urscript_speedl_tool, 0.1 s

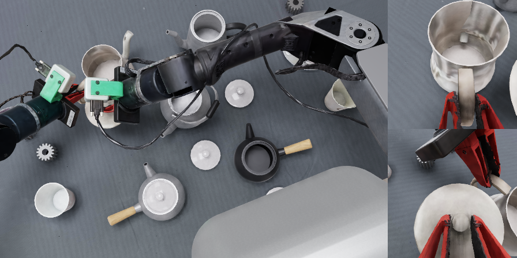R -183 768 195, -70 71 -1, -4 -2 100, 15. L -253 805 235, 43 69 58, 80 0 -59, 15. Camera 919, 0 98 18, 100 0 0

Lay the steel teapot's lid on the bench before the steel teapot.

speedl(in_tool([-0.197, -0.012, 0.179, 0.19, -0.02, -0.26]), a=5) # right
rq_move(255) # right
speedl(in_tool([0.000, 0.000, 0.000, 0.00, 0.00, 0.00]), a=5) # left
rq_move(255) # left
